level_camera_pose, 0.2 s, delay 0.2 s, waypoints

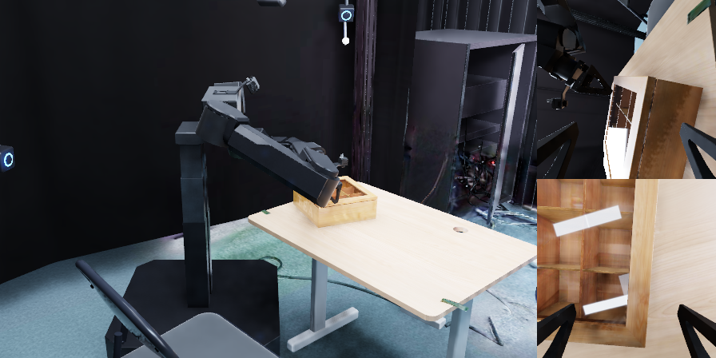R 204 675 1691, 32 93 16, 40 2 -92, 100. L 138 677 1917, -2 21 -98, -25 95 21, 100. Base. Camera 785, 0 34 94, 100 0 0
R551669673532593516540502408100 L534669729498521402475595521100 B500500500

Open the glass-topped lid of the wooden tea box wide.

R552670671532594514538501408100 L532668729492518402476595519100
